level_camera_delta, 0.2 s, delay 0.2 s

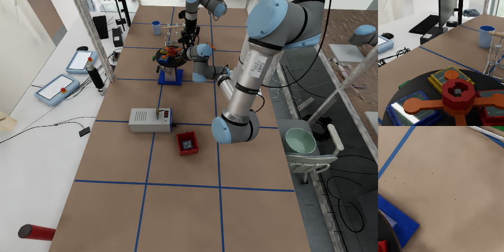R 18 811 1262, -2 100 4, 84 0 54, 62. L -60 783 1063, -49 57 66, 81 1 59, 0. Camera 1048, 1 83 55, 100 -1 0

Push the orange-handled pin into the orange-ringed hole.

R616619583522500505501 L500500500500500500500
